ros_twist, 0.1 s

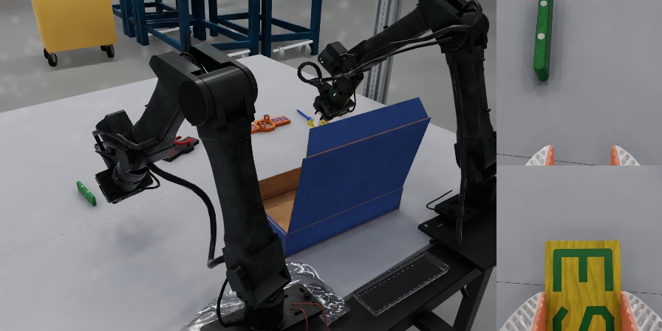R 455 -244 70, 47 5 -88, 9 -100 0, 40. L 452 366 62, 68 6 -73, 12 -99 3, 31. Camera -404 589 625, 71 -48 -51, -56 -83 0

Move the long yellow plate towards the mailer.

right_twist: {linear: {x: 0.003, y: 0.092, z: 0.012}, angular: {x: 0.00, y: 0.02, z: 0.17}}
right_gripper: {position: 0.029}
left_twist: {linear: {x: 0.032, y: 0.047, z: -0.015}, angular: {x: 0.08, y: -0.08, z: 0.06}}
left_gripper: {position: 0.032}
